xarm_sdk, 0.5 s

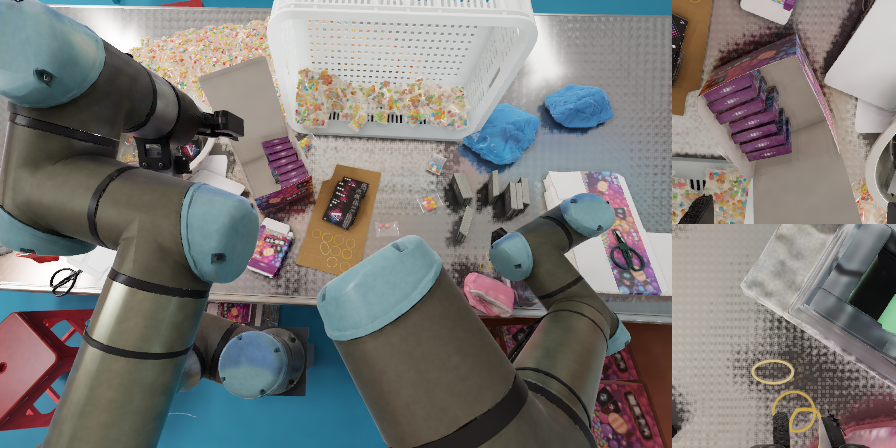R 247 -370 65, 0 0 -100, -88 -48 0, 19. L 372 269 417, 46 1 -89, -2 100 0, 88. Camera 34 38 852, 37 2 -93, 1 -100 -2
right.set_servo_cartesian([246.9, -370.2, 64.5, -179.9, 0.1, -61.2])
right.set_gripper_position(180)
left.set_servo_cartesian([372.3, 269.4, 417.2, -179.9, 27.3, -179.1])
left.set_gripper_position(850)

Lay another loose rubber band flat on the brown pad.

right.set_servo_cartesian([250.3, -246.3, 63.2, -179.9, 0.1, -60.7])
right.set_gripper_position(183)
